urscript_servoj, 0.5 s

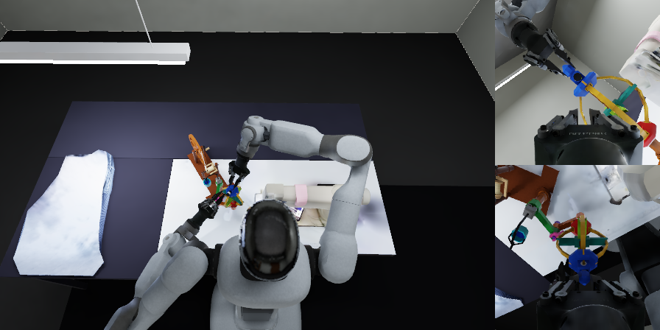R joints 49 79 -81 86 -123 3 73, 341 118 352, -38 30 -87, -57 -82 -3, 19. L joints -56 51 136 -123 22 -37 -7, 336 167 283, 75 -65 13, -33 -54 -77, 19. Camera -170 42 1427, 50 1 -87, 1 -100 0
servoj([0.8570, 1.3744, -1.4058, 1.5089, -2.1410, 0.0440, 1.2681]) # right
rq_move(208) # right
servoj([-0.9772, 0.8909, 2.3793, -2.1545, 0.3844, -0.6446, -0.1244]) # left
rq_move(207) # left

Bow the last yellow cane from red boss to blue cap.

rq_move(255) # right
servoj([-0.8954, 1.0729, 2.4517, -2.1192, 0.8991, -0.4736, -0.3885]) # left
rq_move(154) # left
